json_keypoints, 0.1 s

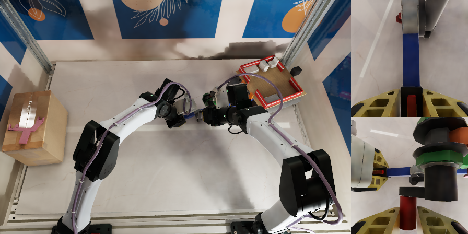R 399 -143 112, 43 49 -76, 35 -87 -36, 14. L 424 -45 42, 18 -47 -86, -93 -36 0, 18. Camera -37 -10 905, 48 -1 -88, -2 -100 0
{"right": {"points": [347.9, -201.4, 203.0, 393.4, -128.1, 117.8, 405.3, -157.8, 105.5]}, "left": {"points": [402.0, 12.1, 145.5, 406.5, -51.6, 42.1, 441.9, -38.0, 42.3]}}

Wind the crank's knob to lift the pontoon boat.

{"right": {"points": [350.1, -203.2, 198.6, 398.3, -137.4, 110.0, 405.0, -154.8, 103.0]}, "left": {"points": [402.0, 12.0, 145.5, 411.9, -49.5, 42.1, 436.5, -40.1, 42.2]}}
